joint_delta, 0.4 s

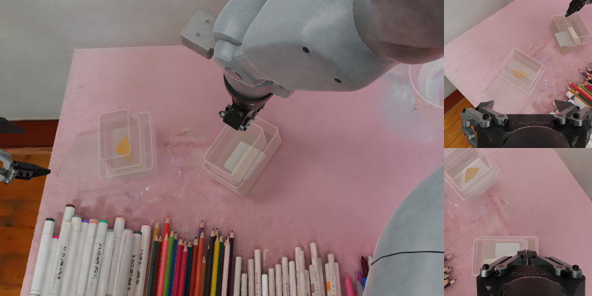R joints 25 78 -107 68 96 -27 -7, 523 -17 73, 13 23 -96, 87 -50 -1, 3. L joints -11 -22 76 -91 -65 27 22, 444 284 140, 22 -41 -89, -71 -69 14, 100. Camera 145 -205 871, 37 25 -89, 10 -97 -23

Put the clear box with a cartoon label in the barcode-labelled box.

R479509496473493510494497 L500500500500500500500499
